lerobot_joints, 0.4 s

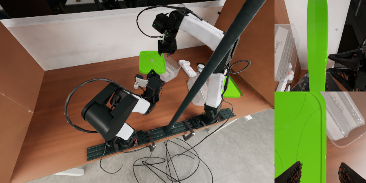R joints 29 113 124 -88 16 44, 381 -91 255, 32 -12 -94, -30 -95 2, 44. L joints -55 76 19 55 -36 -91, 281 19 218, 95 -32 -2, 3 1 100, 14. Camera -168 234 667, 59 -16 -79, -26 -96 0
{"right_j1.pos": 28.6, "right_j2.pos": 113.1, "right_j3.pos": 124.3, "right_j4.pos": -88.1, "right_j5.pos": 15.6, "right_j6.pos": 44.5, "right_grip.pos": 49, "left_j1.pos": -55.0, "left_j2.pos": 75.7, "left_j3.pos": 19.2, "left_j4.pos": 55.3, "left_j5.pos": -36.0, "left_j6.pos": -91.0, "left_grip.pos": 15}

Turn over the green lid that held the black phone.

{"right_j1.pos": 27.6, "right_j2.pos": 111.3, "right_j3.pos": 116.7, "right_j4.pos": -82.9, "right_j5.pos": 14.8, "right_j6.pos": 43.9, "right_grip.pos": 49, "left_j1.pos": -55.0, "left_j2.pos": 75.7, "left_j3.pos": 19.2, "left_j4.pos": 55.3, "left_j5.pos": -36.0, "left_j6.pos": -91.0, "left_grip.pos": 0}
